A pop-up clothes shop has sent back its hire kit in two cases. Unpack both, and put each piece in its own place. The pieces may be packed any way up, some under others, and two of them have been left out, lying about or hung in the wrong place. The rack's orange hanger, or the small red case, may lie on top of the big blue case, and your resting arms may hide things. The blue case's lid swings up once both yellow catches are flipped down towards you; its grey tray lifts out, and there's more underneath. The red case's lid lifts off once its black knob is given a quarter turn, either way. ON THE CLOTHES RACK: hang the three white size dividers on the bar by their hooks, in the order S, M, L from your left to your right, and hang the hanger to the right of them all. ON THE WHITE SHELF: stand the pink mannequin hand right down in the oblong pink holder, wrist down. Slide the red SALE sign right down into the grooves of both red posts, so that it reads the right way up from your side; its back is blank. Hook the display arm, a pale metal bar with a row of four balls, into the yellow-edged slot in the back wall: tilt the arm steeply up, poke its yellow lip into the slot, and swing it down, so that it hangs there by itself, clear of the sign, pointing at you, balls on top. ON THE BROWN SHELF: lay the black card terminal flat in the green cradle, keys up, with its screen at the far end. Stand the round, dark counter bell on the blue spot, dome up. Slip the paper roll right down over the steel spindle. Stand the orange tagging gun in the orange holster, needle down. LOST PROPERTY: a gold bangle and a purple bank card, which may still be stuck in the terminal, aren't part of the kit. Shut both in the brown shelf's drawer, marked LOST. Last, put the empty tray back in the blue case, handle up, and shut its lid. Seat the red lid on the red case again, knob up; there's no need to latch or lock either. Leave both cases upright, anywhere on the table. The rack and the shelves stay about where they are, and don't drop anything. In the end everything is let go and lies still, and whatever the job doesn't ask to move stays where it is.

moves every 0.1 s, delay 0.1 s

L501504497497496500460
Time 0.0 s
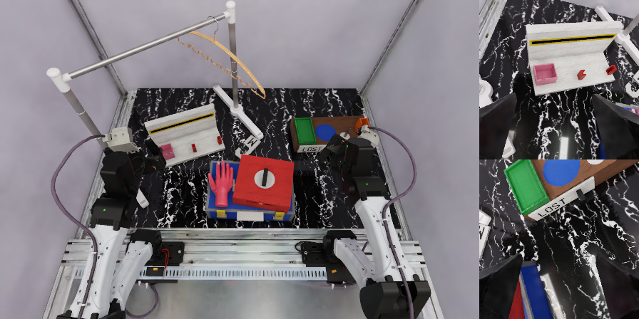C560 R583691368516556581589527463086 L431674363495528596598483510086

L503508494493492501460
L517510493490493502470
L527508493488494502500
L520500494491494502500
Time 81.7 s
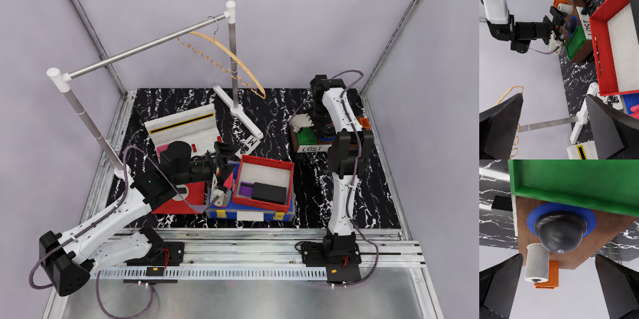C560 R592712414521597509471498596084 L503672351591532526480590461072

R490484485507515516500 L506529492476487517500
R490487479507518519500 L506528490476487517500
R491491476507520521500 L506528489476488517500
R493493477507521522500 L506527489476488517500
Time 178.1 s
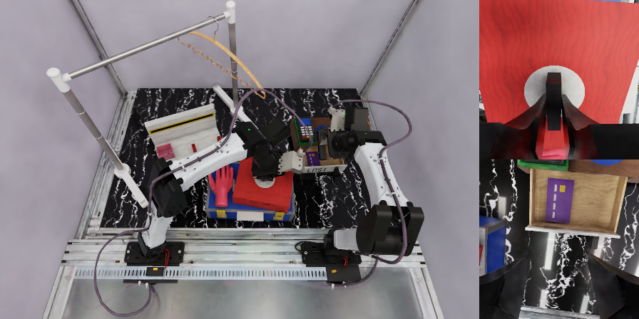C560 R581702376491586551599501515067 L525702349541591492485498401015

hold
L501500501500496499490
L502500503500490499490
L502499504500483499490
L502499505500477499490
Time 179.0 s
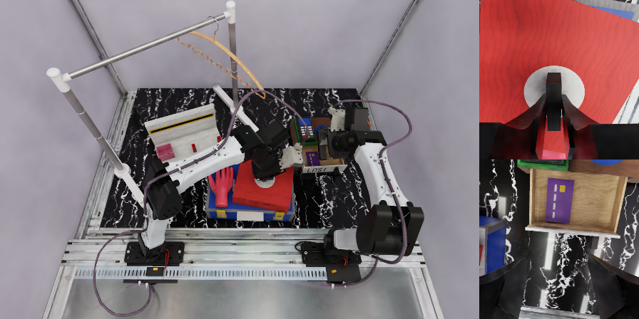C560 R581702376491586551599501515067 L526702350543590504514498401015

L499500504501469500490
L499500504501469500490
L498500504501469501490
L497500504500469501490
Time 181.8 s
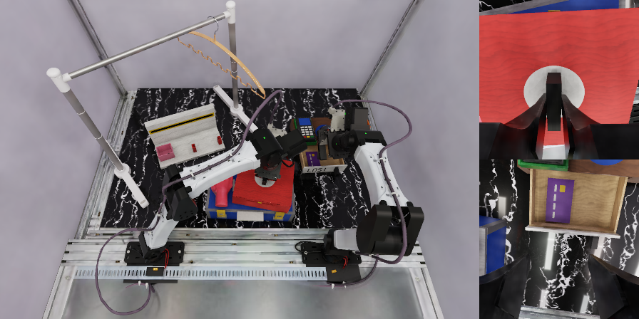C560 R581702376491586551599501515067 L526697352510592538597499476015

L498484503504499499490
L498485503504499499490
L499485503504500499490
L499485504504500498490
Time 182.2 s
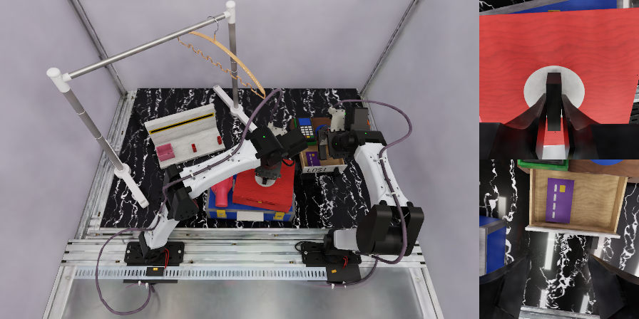C560 R581702376491586551599501515067 L526697351509592537597500476015

L499486504504500498490
L499490504504500499490
L498492503503500500490
L498492503503499500490
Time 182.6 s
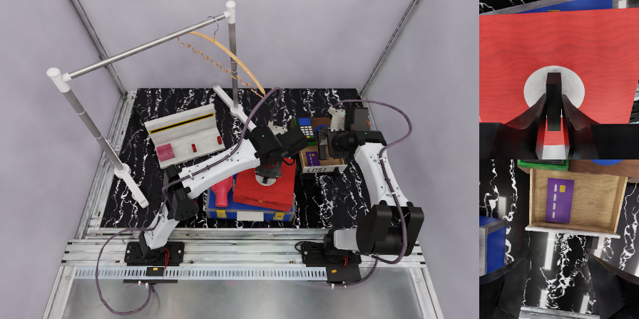C560 R581702376491586551599501515067 L526695352511592539597499476015

L498495503
L498498502
hold
hold
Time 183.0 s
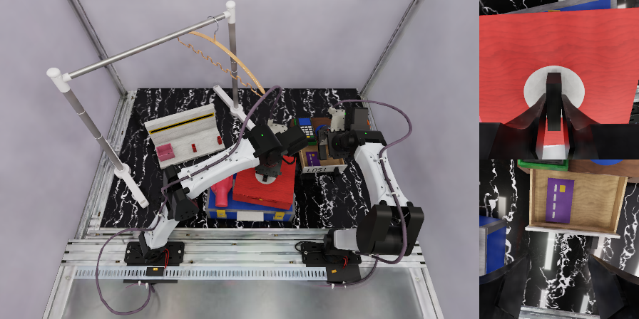C560 R581702376491586551599501515067 L526693352510591541597499477015

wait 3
L493497500499503500490
L486494500498506501490
L472488501497508501490
L462482502496508500490
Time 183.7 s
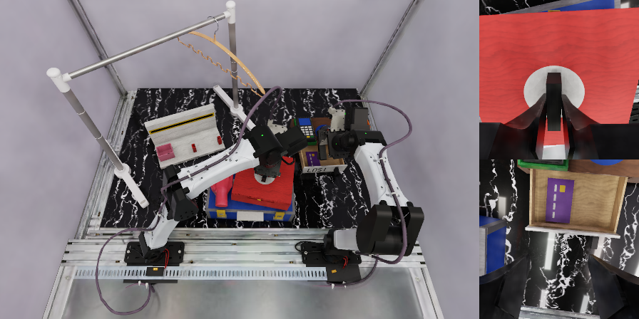C560 R581702376491586551599501515067 L523694352509591540596502474015

L461478504496507498490
L459477505498505497490
L460482502498505498490
L458489500497504499490
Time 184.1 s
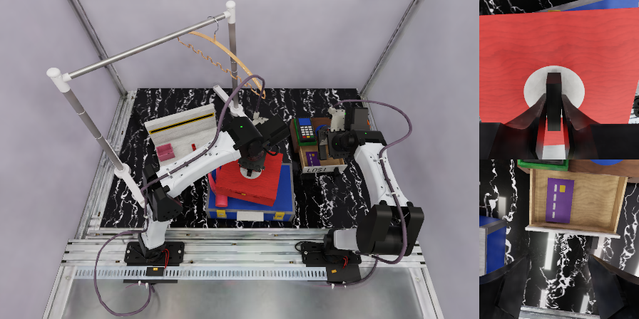C560 R581702376491586551599501515067 L512687354510591539596501472015

L471494500497504498490
L470495501498502497490
L469496502499500497490
L463496502499498497490
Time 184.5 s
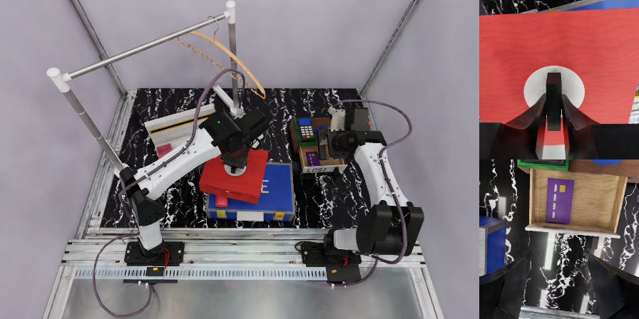C560 R581702376491586551599501515067 L498684354509592539596502473015

L473496502499499496490
L472497503501498496490
L471500501501497496490
L464504501501496496490
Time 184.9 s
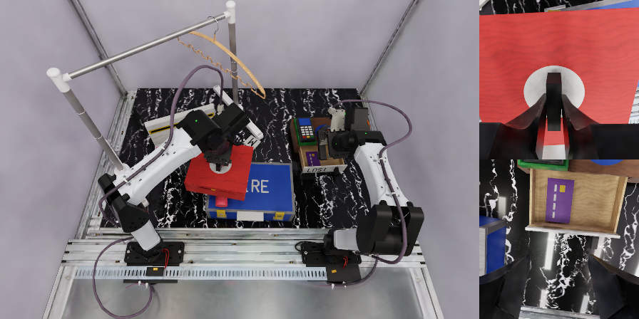C560 R581702376491586551599501515067 L487682355508591541598501478015

L472502502501497496490
L471501504502497496490
L472502504502497496490
L466505504501496496490
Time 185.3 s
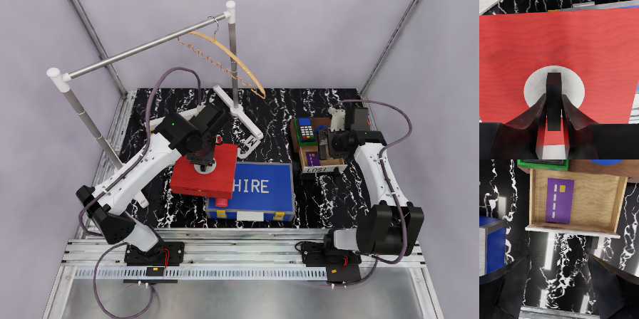C560 R581702376491586551599501515067 L475681355506590543599500485015

L474505504501497497490
L474504505502497496490
L474505506503498495490
L468508508503497495490
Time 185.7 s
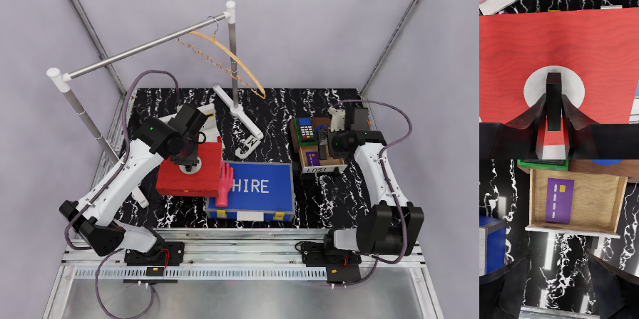C560 R581702376491586551599501515067 L463681355504589545600499492015

L464513511505496495490
L468518513506498495490
L476522514506500495490
L487530514504502496490
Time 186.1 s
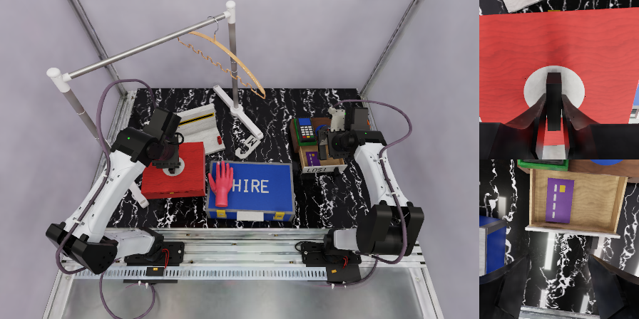C560 R581702376491586551599501515067 L448685355500588548600499503015

L495537514503504496490
L500543514502505496490
L505546512501506496490
L510545511501506496490
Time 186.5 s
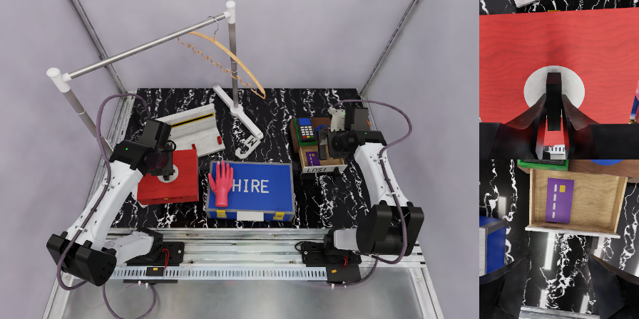C560 R581702376491586551599501515067 L443698354498589546600500503015

L514542511501507496490
L515539511502507496490
L515535511502506496490
L515528511503506496490
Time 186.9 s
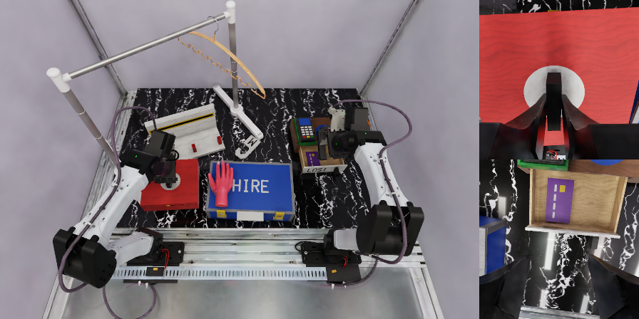C560 R581702376491586551599501515067 L443710353498590543600501501015

L514524510502505495490
L512522510502505496490
L511521508501504496490
L510519507501504496490
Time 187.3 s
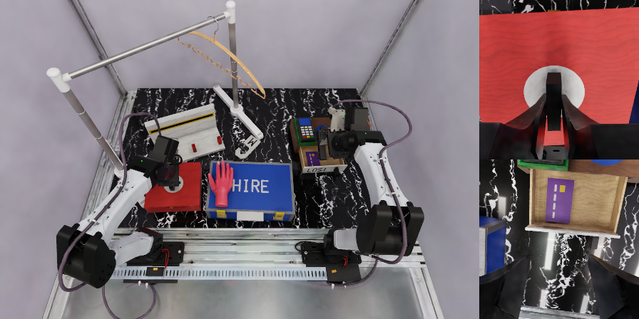C560 R581702376491586551599501515067 L444715354499589545600501500015

L510517505499504496490
L509516504499504497490
L509516502498504497490
L508518500498504497490
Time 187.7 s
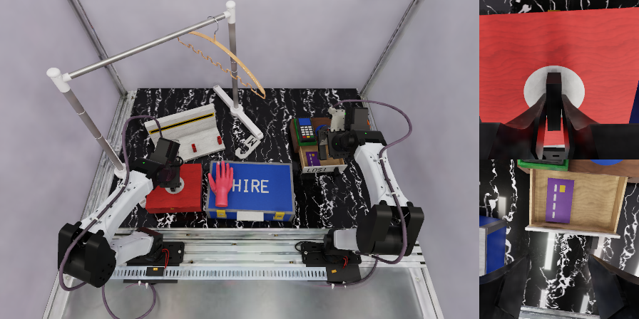C560 R581702376491586551599501515067 L444718354499590545600501499015

L507518499497504497490
L507516500497504497490
L508512502498504497490
L508510503499504497490
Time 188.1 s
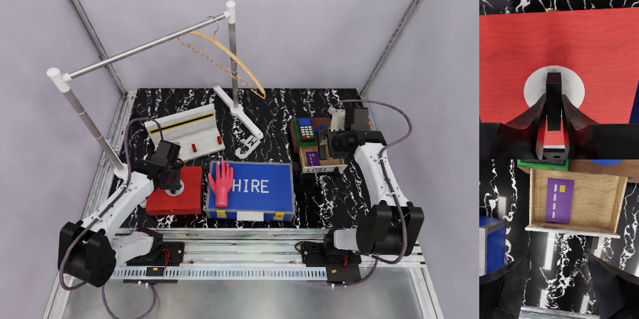C560 R581702376491586551599501515067 L444720353499590543600501499015

L508510503499503497490
L508510502499503497490
L508510502499503497490
L507509501499503497490
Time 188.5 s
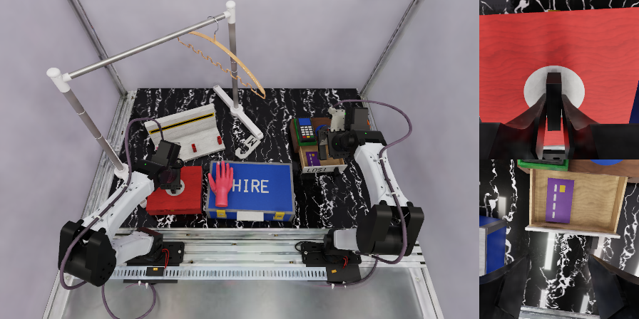C560 R581702376491586551599501515067 L445721353500590543600501498015

L506505501499503497490
L504502502
hold
hold
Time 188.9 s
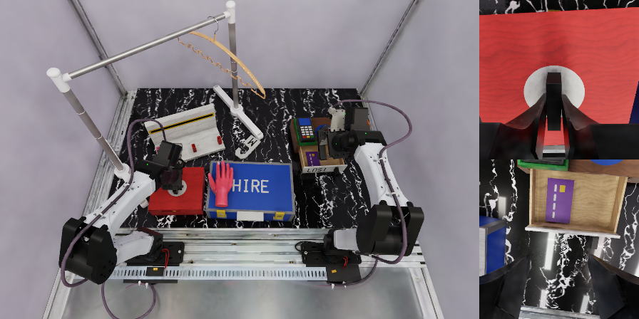C560 R581702376491586551599501515067 L446722354503590543600499496015

hold
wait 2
L500500499499500500518
L500500499499500500518
L500500499500500500516
